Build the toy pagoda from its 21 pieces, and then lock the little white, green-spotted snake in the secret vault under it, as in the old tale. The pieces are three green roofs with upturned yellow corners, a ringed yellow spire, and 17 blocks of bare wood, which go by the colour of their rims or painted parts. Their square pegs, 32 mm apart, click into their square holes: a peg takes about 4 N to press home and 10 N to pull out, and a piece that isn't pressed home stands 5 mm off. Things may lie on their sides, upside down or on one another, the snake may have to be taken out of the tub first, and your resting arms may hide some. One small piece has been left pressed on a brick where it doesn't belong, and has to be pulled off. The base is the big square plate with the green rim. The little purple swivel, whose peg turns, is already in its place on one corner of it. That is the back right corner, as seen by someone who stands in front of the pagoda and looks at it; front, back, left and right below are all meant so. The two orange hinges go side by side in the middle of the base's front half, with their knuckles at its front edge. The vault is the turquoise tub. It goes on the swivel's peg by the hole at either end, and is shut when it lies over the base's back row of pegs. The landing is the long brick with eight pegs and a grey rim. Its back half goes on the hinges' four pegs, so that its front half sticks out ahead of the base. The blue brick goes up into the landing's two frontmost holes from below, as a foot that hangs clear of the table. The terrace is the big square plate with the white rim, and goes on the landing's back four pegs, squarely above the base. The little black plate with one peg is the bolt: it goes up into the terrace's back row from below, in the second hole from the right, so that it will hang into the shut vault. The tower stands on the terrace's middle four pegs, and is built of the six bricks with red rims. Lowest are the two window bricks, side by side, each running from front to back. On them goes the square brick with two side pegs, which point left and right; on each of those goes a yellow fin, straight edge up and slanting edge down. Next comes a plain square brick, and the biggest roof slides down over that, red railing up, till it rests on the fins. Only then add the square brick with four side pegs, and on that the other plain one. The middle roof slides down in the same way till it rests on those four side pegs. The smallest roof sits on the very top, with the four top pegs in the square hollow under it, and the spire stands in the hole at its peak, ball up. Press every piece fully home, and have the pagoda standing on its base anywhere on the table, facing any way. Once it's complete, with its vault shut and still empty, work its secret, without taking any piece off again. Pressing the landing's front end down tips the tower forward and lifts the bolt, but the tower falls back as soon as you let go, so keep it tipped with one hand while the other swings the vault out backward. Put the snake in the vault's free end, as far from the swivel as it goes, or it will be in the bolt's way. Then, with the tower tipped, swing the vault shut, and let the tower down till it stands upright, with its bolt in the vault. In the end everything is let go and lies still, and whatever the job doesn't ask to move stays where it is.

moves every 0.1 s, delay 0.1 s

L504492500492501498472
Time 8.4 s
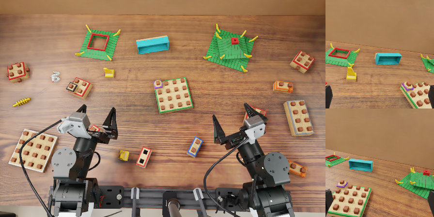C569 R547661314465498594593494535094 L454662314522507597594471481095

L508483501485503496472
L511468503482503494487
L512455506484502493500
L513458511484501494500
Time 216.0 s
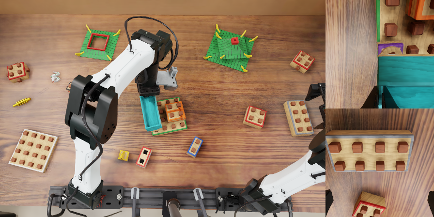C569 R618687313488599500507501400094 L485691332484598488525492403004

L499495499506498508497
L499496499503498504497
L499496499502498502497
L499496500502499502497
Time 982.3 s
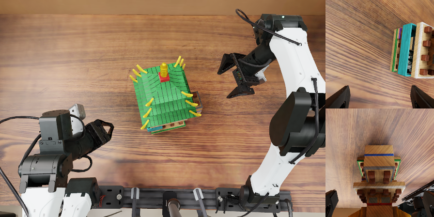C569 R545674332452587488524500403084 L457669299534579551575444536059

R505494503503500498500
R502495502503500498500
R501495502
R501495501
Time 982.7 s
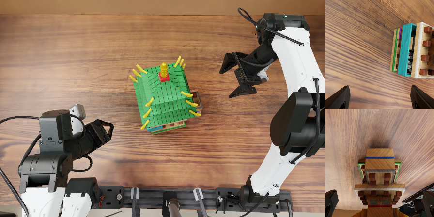C569 R547674333453588489524501403084 L457669299534579551575444536059

R500495500
R500495500
R500495500
R500495500
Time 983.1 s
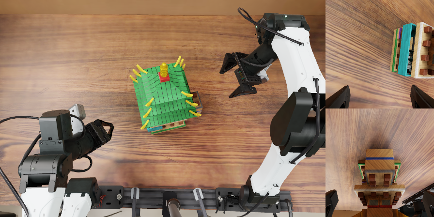C569 R547674333453588489524500403084 L457669299534579551575444536059

R500494500
R500494500
R500495500
R500495501
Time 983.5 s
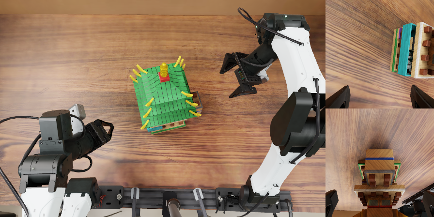C569 R547674333453588489524500403084 L457669299534579551575444536059

R500494500
R500494500
R500494500
R500495501
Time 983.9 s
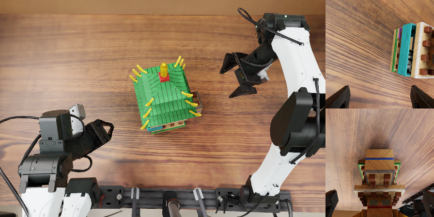C569 R547674333453588489524500403084 L457669299534579551575444536059

R500495501
R500494500
R500494500
R500495500
R500495501
R500494500
R500494500
R500495500
R500495501
R500495500
done
